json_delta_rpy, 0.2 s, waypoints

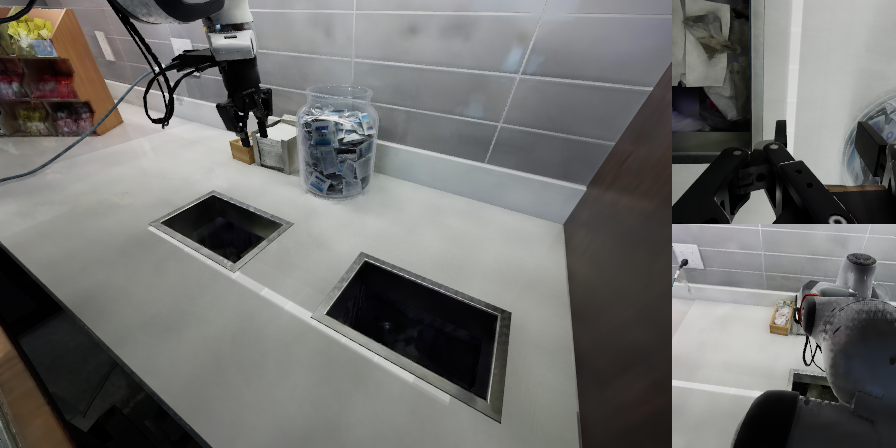R 640 -75 170, 7 0 -100, 100 7 7, 55. Camera 227 -578 403, 66 43 -61, 56 -83 2

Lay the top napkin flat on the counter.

{"arm": {"position": {"x": 65.9, "y": 53.5, "z": 0.4}, "rotation": {"roll": 0.2, "pitch": -0.6, "yaw": -1.9}}}
